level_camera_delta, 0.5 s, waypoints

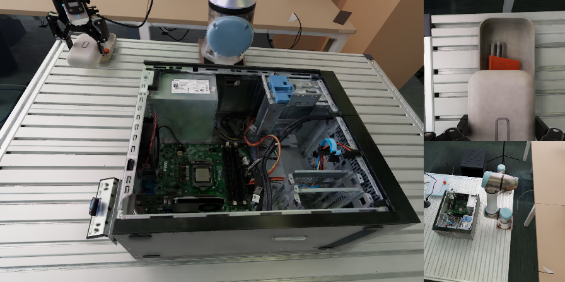R -330 431 627, -1 100 0, 100 1 3, 82. Camera 483, 8 80 59, 99 -10 0

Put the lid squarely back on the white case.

R507501578500500500489
